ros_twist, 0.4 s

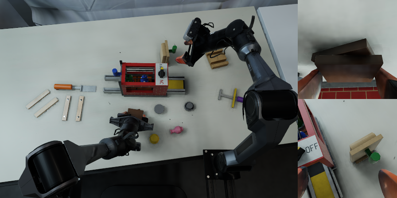R 414 -207 181, 30 54 -79, 82 -57 -8, 82. L 228 7 26, 59 -19 -79, 30 95 -1, 64. Camera 6 -2 869, 32 -7 -94, -14 -99 2

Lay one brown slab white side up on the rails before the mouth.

right_twist: {linear: {x: -0.097, y: 0.048, z: 0.057}, angular: {x: 0.23, y: 0.04, z: -0.14}}
right_gripper: {position: 0.082}
left_twist: {linear: {x: 0.001, y: -0.001, z: 0.027}, angular: {x: -0.02, y: 0.00, z: 0.02}}
left_gripper: {position: 0.053}
